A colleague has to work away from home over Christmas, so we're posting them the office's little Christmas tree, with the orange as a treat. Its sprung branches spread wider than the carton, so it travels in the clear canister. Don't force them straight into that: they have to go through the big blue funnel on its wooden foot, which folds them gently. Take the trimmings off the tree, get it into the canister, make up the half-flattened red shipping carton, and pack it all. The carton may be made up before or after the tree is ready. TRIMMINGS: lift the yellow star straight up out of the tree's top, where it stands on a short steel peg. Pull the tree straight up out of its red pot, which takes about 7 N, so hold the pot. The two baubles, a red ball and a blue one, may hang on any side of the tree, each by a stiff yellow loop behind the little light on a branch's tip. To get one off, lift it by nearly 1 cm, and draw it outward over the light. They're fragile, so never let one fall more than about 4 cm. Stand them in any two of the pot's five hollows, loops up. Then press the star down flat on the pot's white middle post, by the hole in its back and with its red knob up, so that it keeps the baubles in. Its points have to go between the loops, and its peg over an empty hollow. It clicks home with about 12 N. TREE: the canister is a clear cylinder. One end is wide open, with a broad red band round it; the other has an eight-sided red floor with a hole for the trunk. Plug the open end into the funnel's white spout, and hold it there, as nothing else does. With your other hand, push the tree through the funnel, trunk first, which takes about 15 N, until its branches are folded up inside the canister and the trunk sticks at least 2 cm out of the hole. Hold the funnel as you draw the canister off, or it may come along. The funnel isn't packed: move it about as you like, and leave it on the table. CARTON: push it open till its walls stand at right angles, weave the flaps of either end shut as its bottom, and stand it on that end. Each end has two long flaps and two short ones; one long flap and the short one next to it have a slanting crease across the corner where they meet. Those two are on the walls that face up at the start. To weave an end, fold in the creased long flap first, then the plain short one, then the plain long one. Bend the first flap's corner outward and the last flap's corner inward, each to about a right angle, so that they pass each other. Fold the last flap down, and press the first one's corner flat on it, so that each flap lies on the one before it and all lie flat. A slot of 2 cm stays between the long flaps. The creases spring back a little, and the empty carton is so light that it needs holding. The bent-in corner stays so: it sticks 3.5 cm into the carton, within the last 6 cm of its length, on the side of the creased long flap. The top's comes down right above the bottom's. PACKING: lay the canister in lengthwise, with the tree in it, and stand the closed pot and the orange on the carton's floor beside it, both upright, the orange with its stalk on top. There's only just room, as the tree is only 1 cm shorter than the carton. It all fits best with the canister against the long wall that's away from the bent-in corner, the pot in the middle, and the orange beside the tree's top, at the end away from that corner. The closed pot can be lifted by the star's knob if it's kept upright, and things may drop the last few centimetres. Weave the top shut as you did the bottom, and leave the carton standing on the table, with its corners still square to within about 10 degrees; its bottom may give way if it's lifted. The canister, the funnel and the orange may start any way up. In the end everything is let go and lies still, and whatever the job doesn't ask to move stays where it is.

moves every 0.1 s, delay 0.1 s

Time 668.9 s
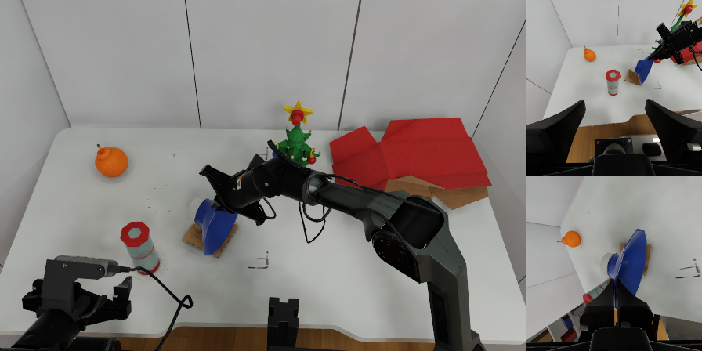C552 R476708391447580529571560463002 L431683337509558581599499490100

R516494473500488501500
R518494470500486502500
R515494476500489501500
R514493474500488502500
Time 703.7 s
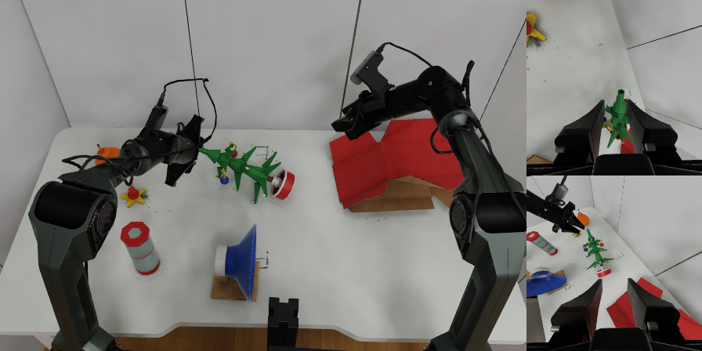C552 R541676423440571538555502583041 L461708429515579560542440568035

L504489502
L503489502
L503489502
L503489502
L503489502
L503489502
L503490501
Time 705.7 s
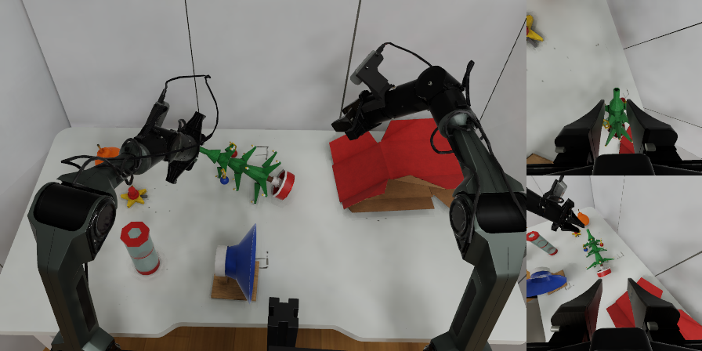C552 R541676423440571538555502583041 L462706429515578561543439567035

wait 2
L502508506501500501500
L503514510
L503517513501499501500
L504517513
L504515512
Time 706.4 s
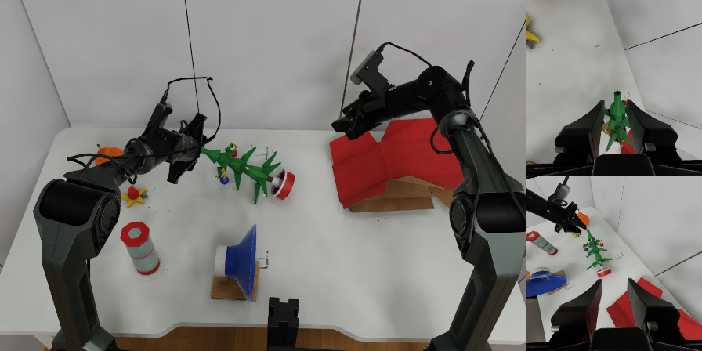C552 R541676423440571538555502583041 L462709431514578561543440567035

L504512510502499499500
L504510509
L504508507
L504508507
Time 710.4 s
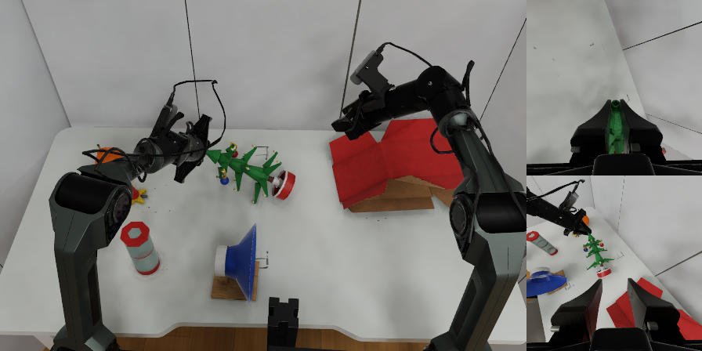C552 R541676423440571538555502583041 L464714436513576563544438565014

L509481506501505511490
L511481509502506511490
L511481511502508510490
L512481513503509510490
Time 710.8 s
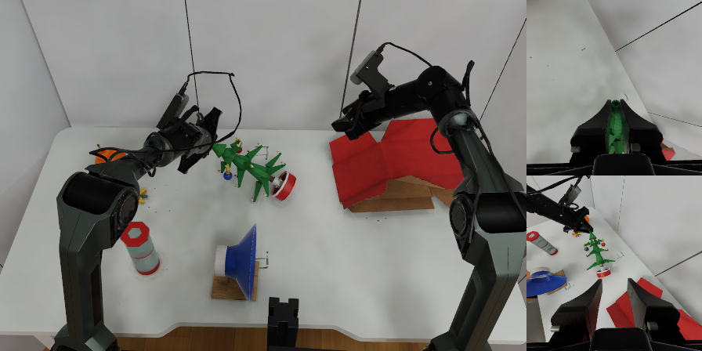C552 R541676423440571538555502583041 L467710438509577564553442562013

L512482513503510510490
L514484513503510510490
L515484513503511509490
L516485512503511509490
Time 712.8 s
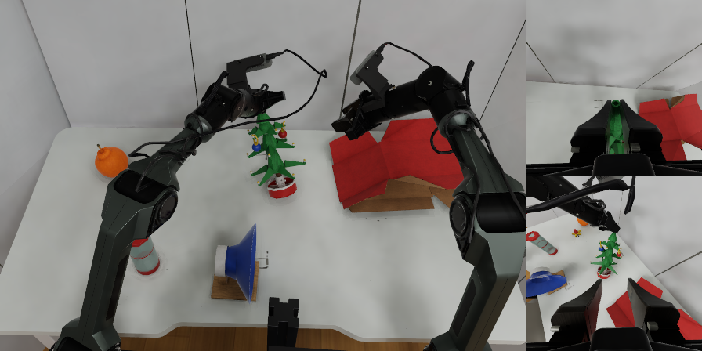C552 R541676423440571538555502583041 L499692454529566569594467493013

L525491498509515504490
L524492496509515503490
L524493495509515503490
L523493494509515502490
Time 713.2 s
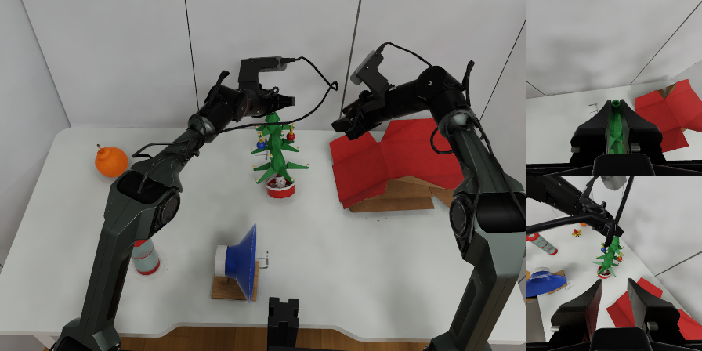C552 R541676423440571538555502583041 L506690453538563568593473474013

L522494492509515502490
L520495490509515502490
L519496488509514501490
L518497487509514501490
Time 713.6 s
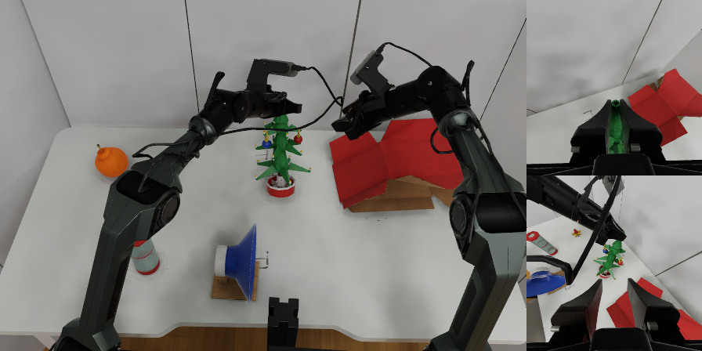C552 R541676423440571538555502583041 L513688451549557566586479454013

L517497486509514501490
L515498485509514501490
L513500484509514501490
L511501483509513500490
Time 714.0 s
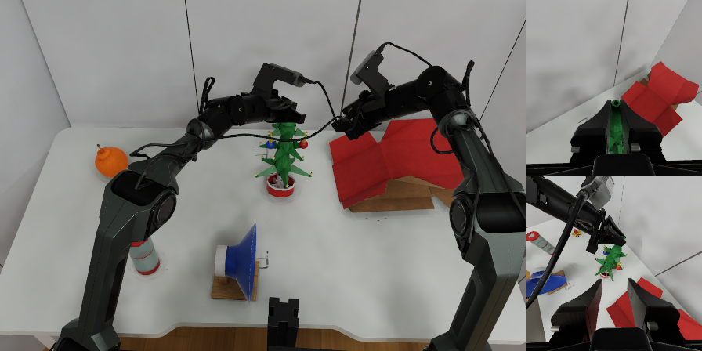C552 R541676423440571538555502583041 L518687447560551562577487437013

L509502483509512500490
L506503484509511499490
L504504484508510499490
L502505487506508499490
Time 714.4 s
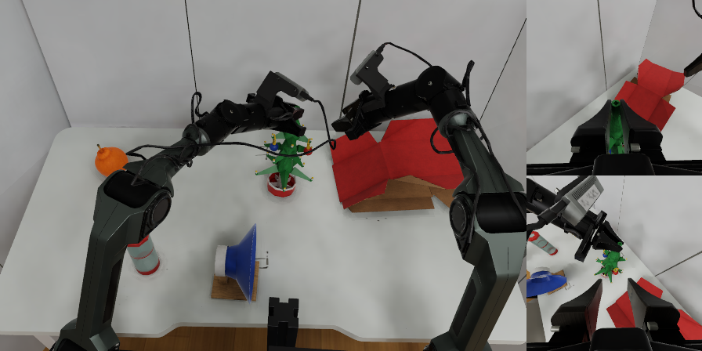C552 R541676423440571538555502583041 L522686442568544558567494426013

L502505489504506499490
L501506489502506498490
L501506488502506498490
L501506487502506499490
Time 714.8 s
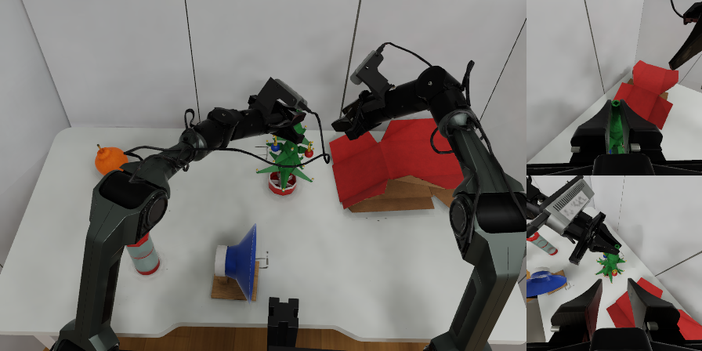C552 R541676423440571538555502583041 L522686439573538556561500421013

L502507486502506499490
L502507489501505499490
L502507491499504499490
L502507493498502499490
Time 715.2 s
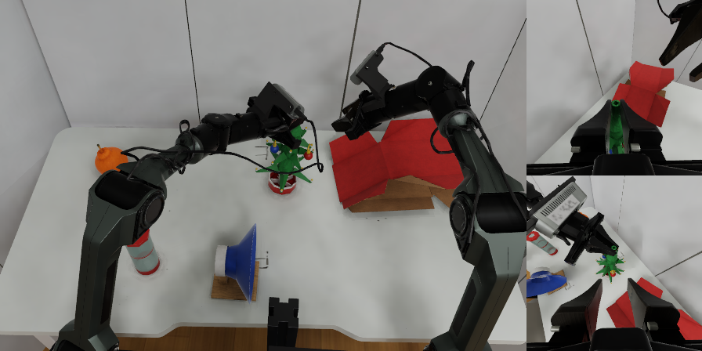C552 R541676423440571538555502583041 L522686437576535555557503418013

L501507494497502500490
L501507495
L501507495497501500490
L501506495
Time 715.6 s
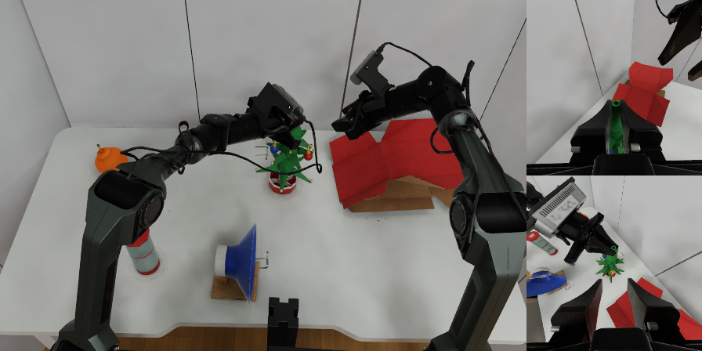C552 R541676423440571538555502583041 L522686437577534554557503418013

L501507495
L501507495
L501507495
L501507495
L501507495
L501506495
L501506496
L501506496
L501506496
L501506496
L501506496
L501506496
L501506497
L501506497
L501506497
L501506497
L501505497
L497506496498501500508
L494506495
L490507495497501500500
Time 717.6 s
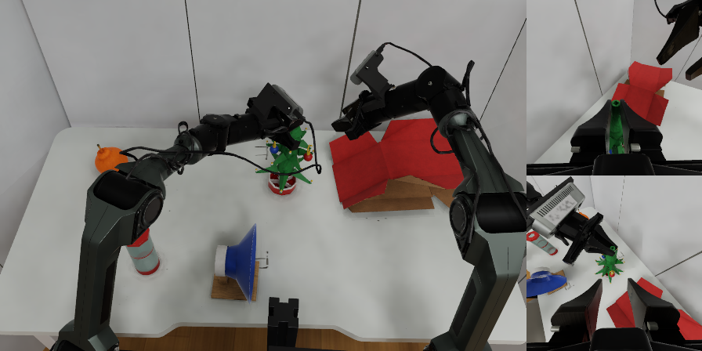C552 R541676423440571538555502583041 L522686436577535554556503417013

L489507495497500500500
L493506497
L494506498
L494505498
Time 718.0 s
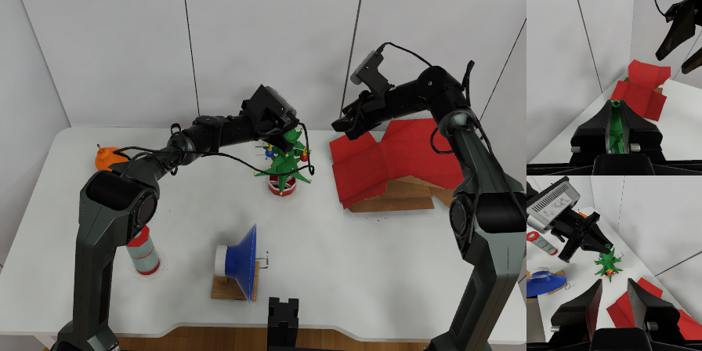C552 R541676423440571538555502583041 L519686435577536553556502417013

L493506497498500501500
L492506498
L491506498
L492505498
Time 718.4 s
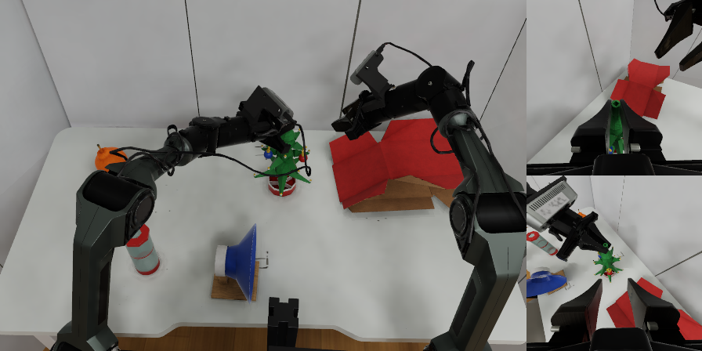C552 R541676423440571538555502583041 L517687434577536553556501417013

L495505498
L497505499
L497505500
L498505500
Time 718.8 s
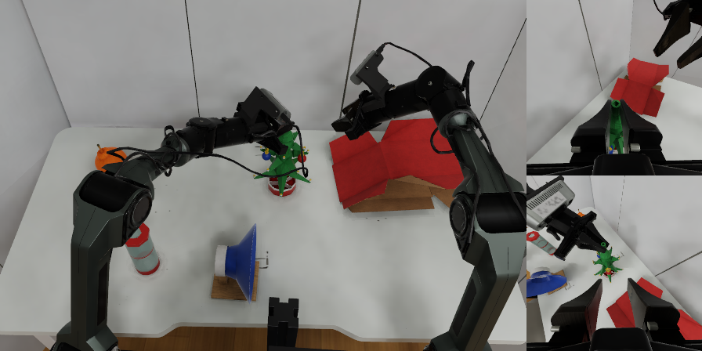C552 R541676423440571538555502583041 L516687433577537552556501417013

L498505501
L498505501
L498505501
L498505501
L498505501
L499505501
L499504501
L499504500
L499504500
L499504500
L499504500
L499504500499503501490
L500504500499507501490
L501503500499509500490
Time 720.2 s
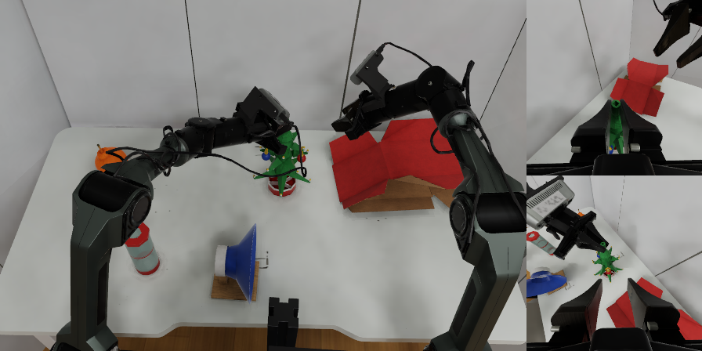C552 R541676423440571538555502583041 L515687433578537551555500416013

L501503500499511501490
L501503500499508501528
L502503499499504501528
L501501500500502501520
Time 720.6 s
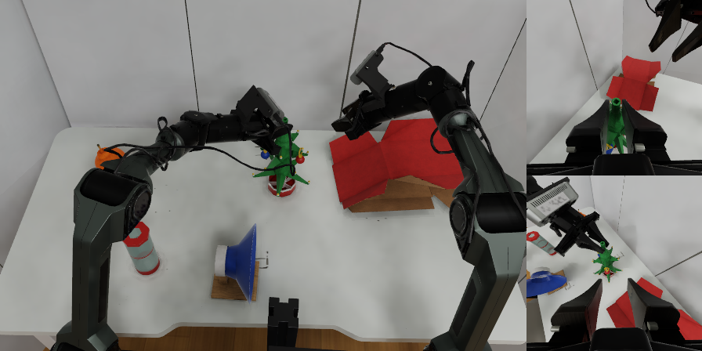C552 R541676423440571538555502583041 L515688433582538543547500412020

L502486502503501498500
L503479503504500497500
L503478502504500497500
L503478503504500497500
L491472497502500501500
L479466492501500505500
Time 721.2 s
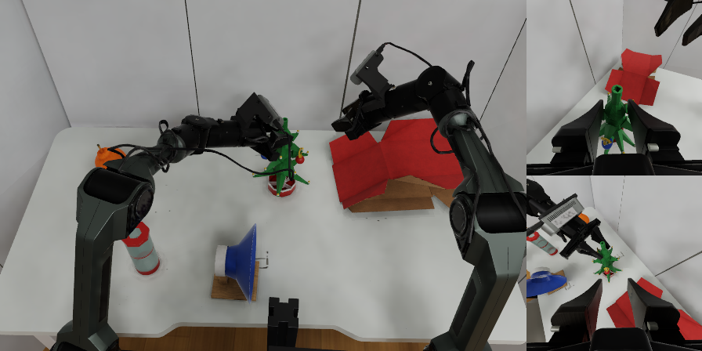C552 R541676423440571538555502583041 L514694432581542541546497411039

L472466488500496510540
L469468489500493512540
L472482492502488513538
L475494496504484514519
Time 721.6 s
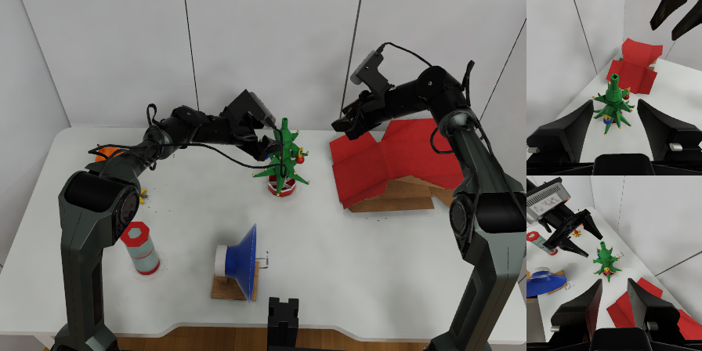C552 R541676423440571538555502583041 L505691427573555541549499413079

R486504504500502499500 L475504501506482514507
R472508509500504499500 L474508504507482513500
R475507509500504499500 L482498507508487508500
R474509510500504500500 L483498509510488506500
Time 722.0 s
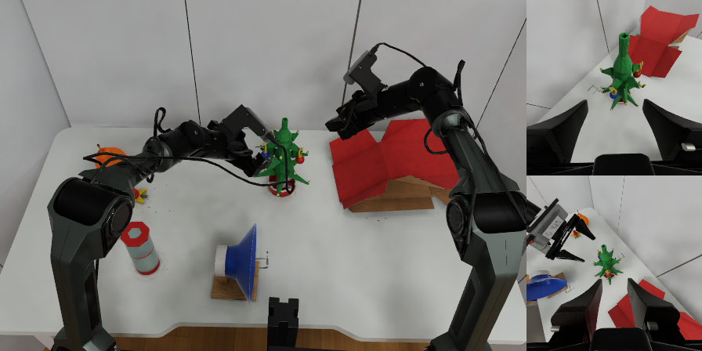C552 R537676424441571539557502582041 L496701424553568551562509422091

R474508511501504500500 L482500510511488505500
R473507513502504500500 L481503511512488505500
R470506511502504500500 L483506511513490503500
R470505510502504500500 L485509511513492502500
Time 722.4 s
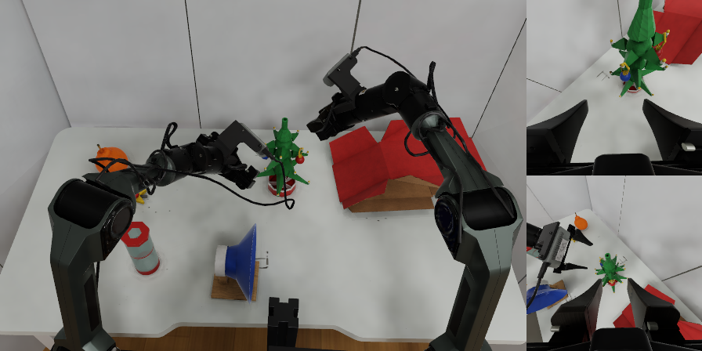C552 R529679425442571540560503580041 L489709424541570558569518430091

R470505509503504500500 L487514511513493501500
R479503508503502500500 L493505511511496499500
R489502507 L503506509511500495500
R497500506 L509509508511503492500
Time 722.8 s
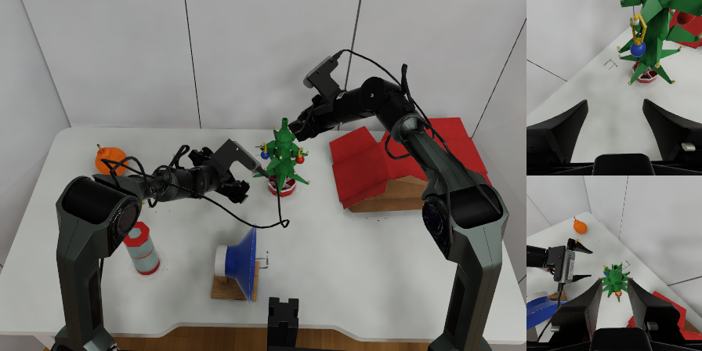C552 R519681427443570543562503578041 L482721423532568566573527437091

R499500506 L510516507511503490500
R500500506 L510506508509503491500
R500500506 L517504507508505488500
R499500505 L523503506507507484500
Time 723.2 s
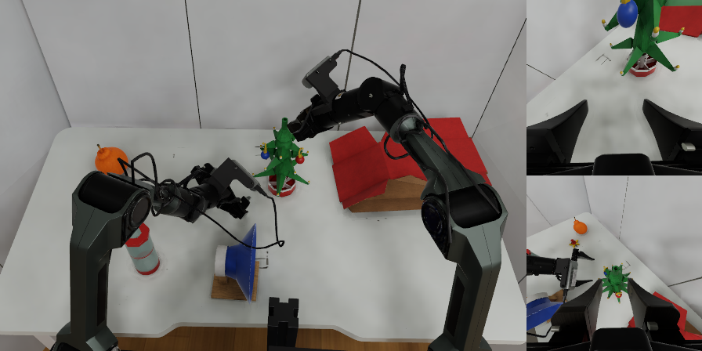C552 R519681427443570543563503578041 L483731421537564567572526436091

R499500505 L525503505507507483500
R500500505 L526500503505508483500
R500500505 L525494504505508483500
R499500505 L524491505504507484500
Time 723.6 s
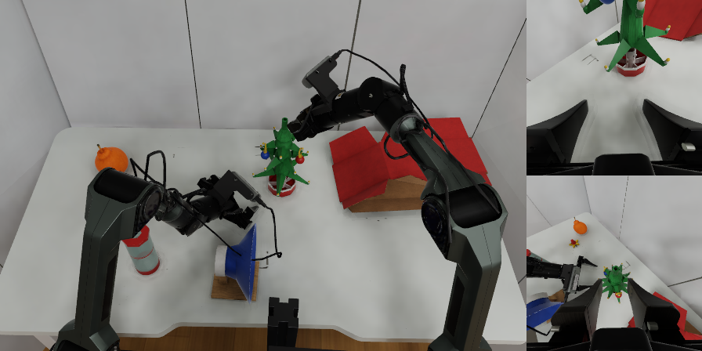C552 R519681427443570543563503578041 L489739419551558564570516430091

R500500505 L521487507505506487500
R500500505 L519484509505505488500
R499500505 L518481511506504488500
R499500505 L518480512506504488500
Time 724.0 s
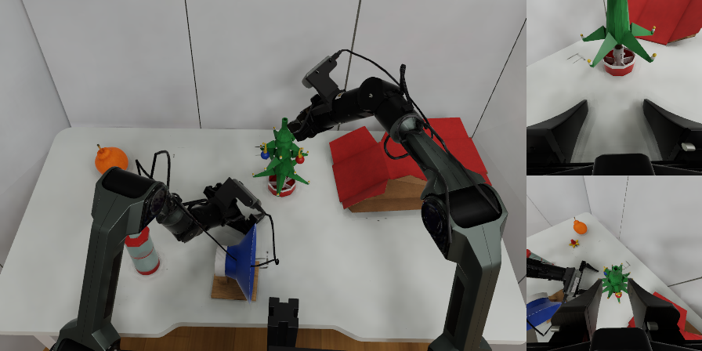C552 R519681427443570543563503578041 L493743416560554559567507426091

R499500505 L517480512506504489500
R500500505 L517480511506504489500
R499500505 L516480511505504490500
R499500504 L515480511505504491500
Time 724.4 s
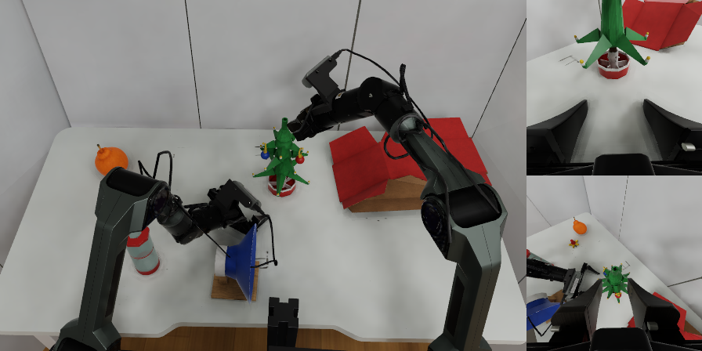C552 R519681427443570543563502578041 L496744416566549557565501424091

R499500504 L512480512506503493500
R499500503 L509480513506501494500
R499501503 L508480513506500495500
R499501503 L507481513506500496500
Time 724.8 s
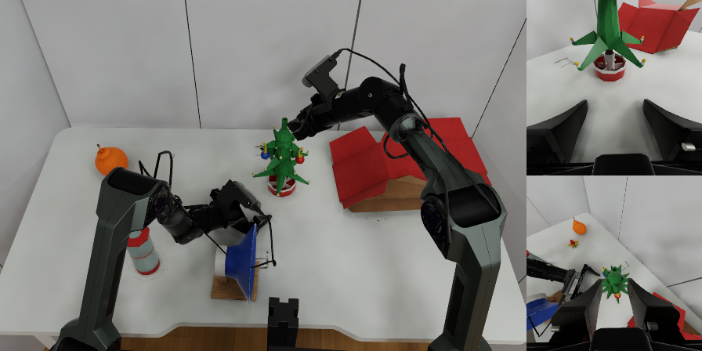C552 R519681428443570544563502578041 L498743415569547555563499422091

R499501503 L507481513505500496500
R499501502 L506481514505500496500
R499501502 L506481514505500496500
R499501502 L506481513506500496500
R499501502 L507481513506500496500
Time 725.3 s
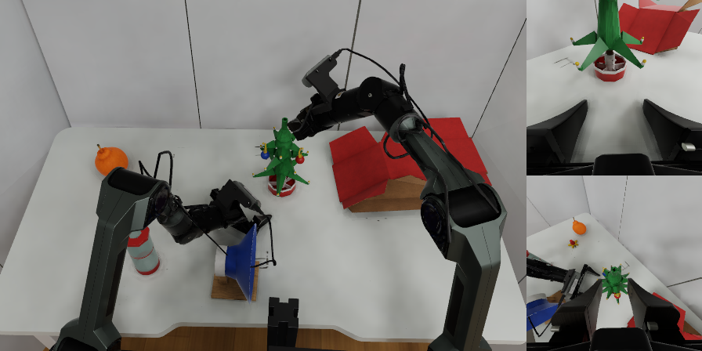C552 R519681428443570544563502578041 L498743415569546555563498422091

R499501502 L507481513506500496500
R499501502 L507481513506500497500
L506481513506500497500
L506481513506500497500
L506481513506500497500
R500500500 L500500500500500500500
hold
L501498501
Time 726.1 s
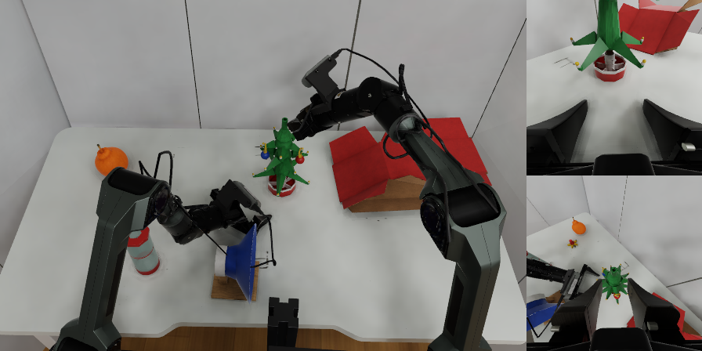C552 R519681428444570544563502578041 L498743415570546555563498422091

L501497503
R500499500 L501497503
R500498501 L501497503
R500497501 L501497504
R500498501 L501497504
L501497504
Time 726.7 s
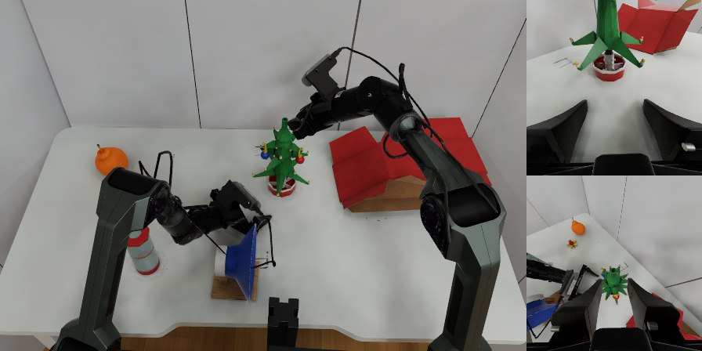C552 R519680428444569545563501578041 L498743415570546555563498422091

L501497503
L501497503
L501498503
L501498502
L501498502
L501498502
L501498503
L501498502
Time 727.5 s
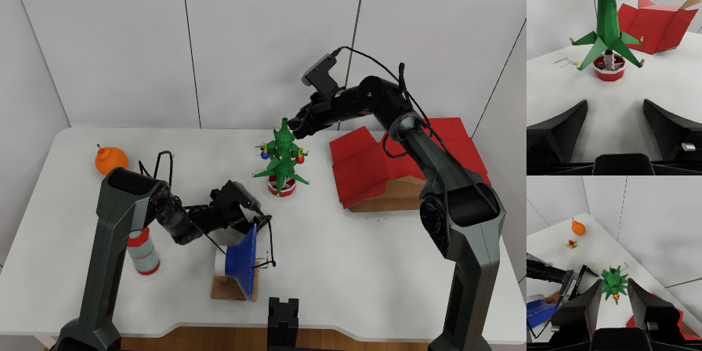C552 R519680428444570545563501578041 L498743415570546555563498422091

L501498502
L501498502
L501498502
L501498502
L503492507502499498500
L507480514505499496500
L510475517507499495500
L509476516506499496500
L508479514506500496500
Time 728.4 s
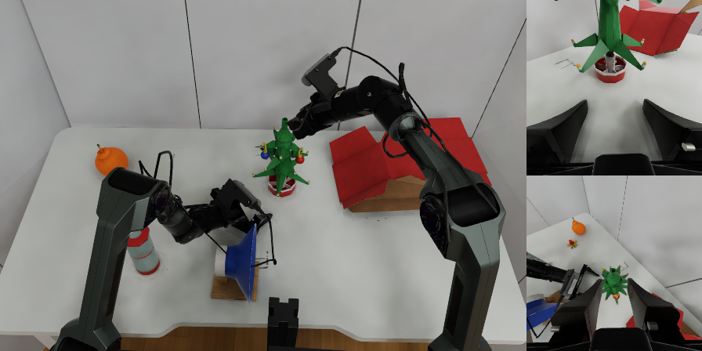C552 R519680428444570544563501578041 L498743416570545556563498423091

L507481511506500497500
L506481510506500497500
L506482510506500497500
L506482510506501497500
L506482510506501497500
L506482510506501497500
L506482509506501497500
L506482509506501497500
L506482509505501497500
L506482509505501497500
L506482509506501497500
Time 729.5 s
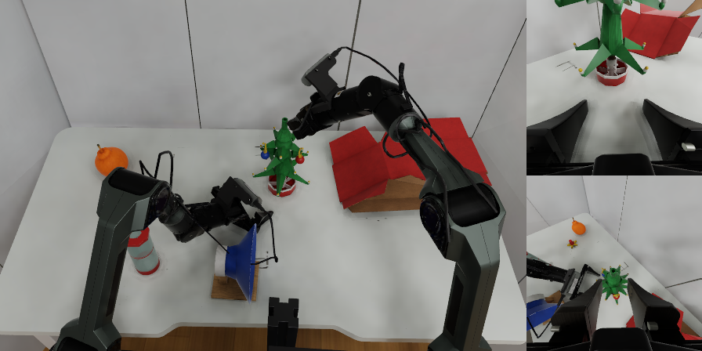C552 R519680428444570544563501578041 L499742417570545556564497423091

L506482509506501498500
L500500500500500500500
hold
L501497501
L502494503
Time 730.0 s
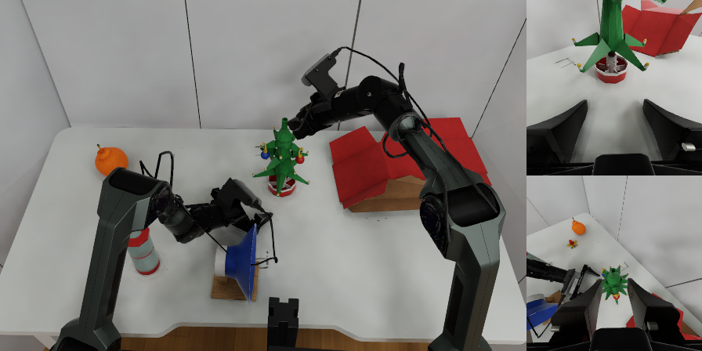C552 R519680428444570544563501578041 L498743416569546556564496423091

L502494503
R494506504 L502490503
R489511507 L502487503
R490511506 L502487503
R489510507 L502485504
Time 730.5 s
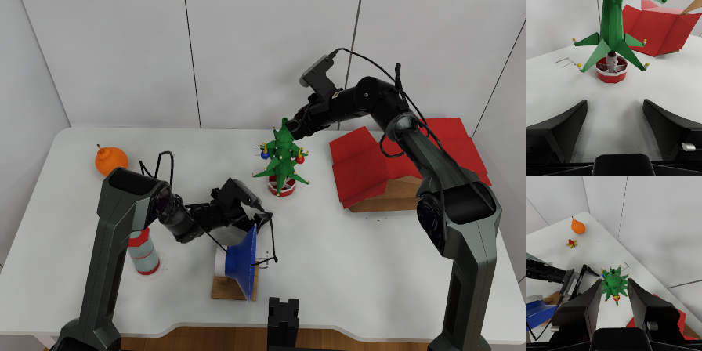C552 R518683429444570544562501578041 L498743416569546556564496423091

R490507508502499501500 L503482505504501499500
R490506508 L504481505505501498500
R492504505 L505481506505501498500
R492502504 L506480508506501497500
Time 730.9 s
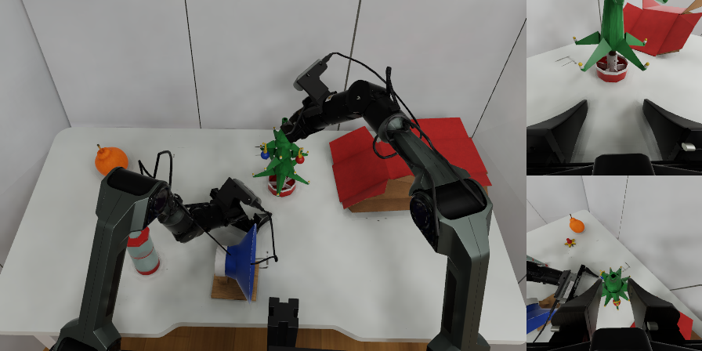C552 R516686431444571543562502578041 L498743416569547555565496424091

R491501504 L507478510508502497500
R491501504 L508477511508502497500
R491502505 L509475513509502496500
R491502505 L510474515511502496500
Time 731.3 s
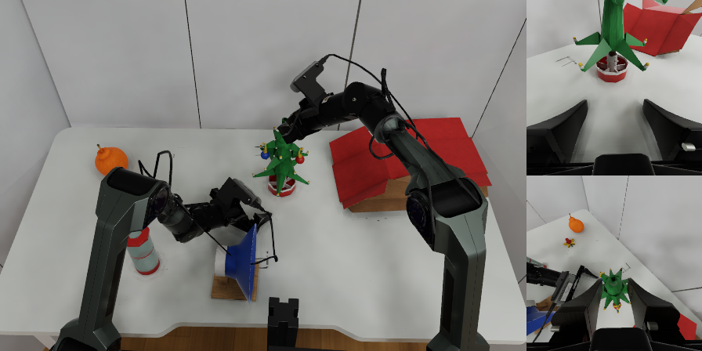C552 R514688432444571543562501578041 L498743416569547555565496424091

R492501505 L511473515511502496500
R494500503 L510475512510502496500
R495498502 L508478511508502496500
R496497501501500501460 L508480510508501496500
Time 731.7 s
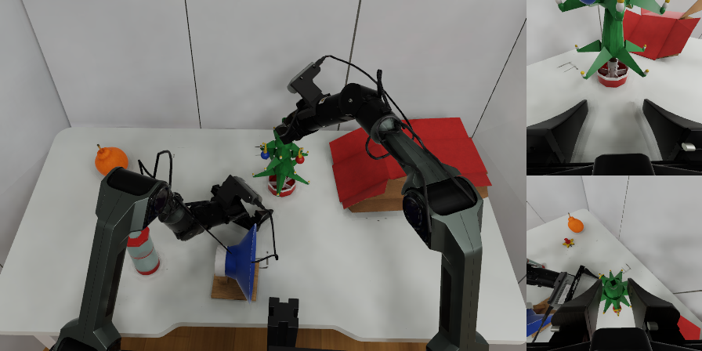C552 R513690433444571543562501579041 L499741418569545556564497423091

R496497501501500501460 L507480510507501496500
R496497501501500501475 L507480509507501497500
R496497500501500501488 L507480509507501497500
R496497500501500501488 L507481509507501497500
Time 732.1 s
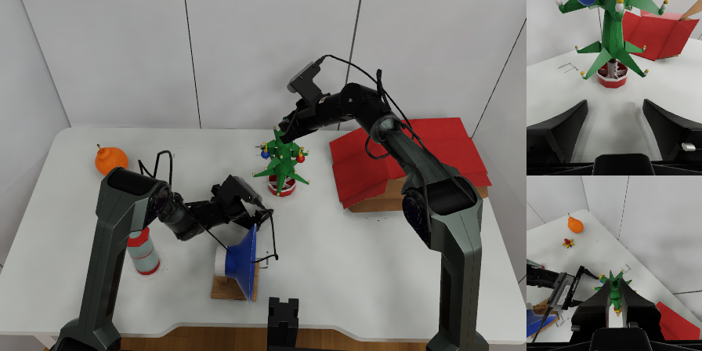C552 R513689433444570543562501579013 L499741418570544556564497423091

R496497500501500501488 L507481509507501497500
R496498500 L507481509507501497500
R496498500 L507481509507501497500
R496497500 L507480509507501497500
R496498500 L507480509507501497500
R496498500 L506483508506501497500
R496497500 L505484507506501497500
R497497500 L505484507505501497500
